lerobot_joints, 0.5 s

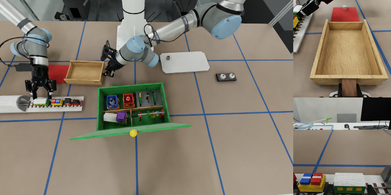R joints 22 -98 89 -21 46 70, 490 -506 44, 87 -1 -50, -1 -100 0, 73. L joints -18 -144 -62 -149 -110 5, 321 -185 37, -5 -64 -76, -100 7 0, 27. Camera 804 7 707, -41 7 -91, 6 100 5
{"right_j1.pos": 21.6, "right_j2.pos": -98.3, "right_j3.pos": 89.2, "right_j4.pos": -21.4, "right_j5.pos": 45.9, "right_j6.pos": 70.1, "right_grip.pos": 83, "left_j1.pos": -18.1, "left_j2.pos": -144.4, "left_j3.pos": -61.9, "left_j4.pos": -149.2, "left_j5.pos": -109.9, "left_j6.pos": 4.9, "left_grip.pos": 31}

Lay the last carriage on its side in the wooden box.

{"right_j1.pos": 22.4, "right_j2.pos": -97.4, "right_j3.pos": 88.0, "right_j4.pos": -20.6, "right_j5.pos": 46.6, "right_j6.pos": 69.5, "right_grip.pos": 83, "left_j1.pos": -18.1, "left_j2.pos": -144.4, "left_j3.pos": -61.9, "left_j4.pos": -149.2, "left_j5.pos": -109.9, "left_j6.pos": 4.9, "left_grip.pos": 0}
